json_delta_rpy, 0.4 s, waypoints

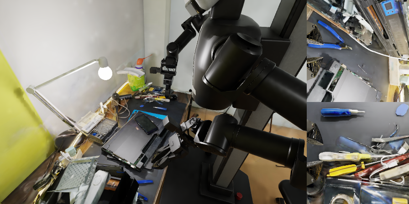R 255 -264 53, 0 0 -100, 3 -100 0, 29. L 190 303 100, 63 35 -69, 36 -92 -14, 22. Camera 85 662 717, 23 -76 -61, -96 -29 0

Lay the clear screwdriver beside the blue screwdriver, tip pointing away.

{"right": {"position": {"x": 1.5, "y": -8.1, "z": 1.6}, "rotation": {"roll": -0.2, "pitch": -0.3, "yaw": -0.2}}, "left": {"position": {"x": 0.0, "y": 0.0, "z": 0.2}, "grip": 0.25}}
